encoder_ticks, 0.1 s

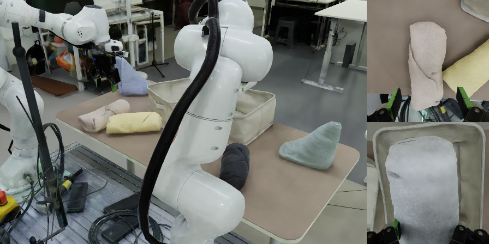R joints 0 15 28 -96 -11 120 35, 619 -127 201, 21 5 -98, -4 -100 -6, 69. L joints -6 -41 -7 -155 -3 117 -16, 335 330 155, 6 1 -100, 9 -100 -1, 87. Camera -498 -811 732, 67 57 -47, 65 -76 0
2049,2214,2372,955,1922,3408,2450,69,1974,1585,1974,289,2009,3380,1866,87

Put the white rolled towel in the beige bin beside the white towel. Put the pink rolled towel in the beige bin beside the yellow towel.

2062,2262,2364,1025,1903,3381,2445,29,1975,1573,1978,277,2008,3378,1874,86
